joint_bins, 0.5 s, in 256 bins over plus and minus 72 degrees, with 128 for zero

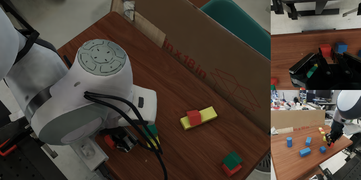R joints 7 24 -6 -141 8 165 -6, 472 -3 47, 0 1 -100, 0 100 1, 29. Camera 328 -243 792, 31 36 -88, 75 -66 0

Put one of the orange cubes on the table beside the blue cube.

127 128 129 128 127 128 129 1
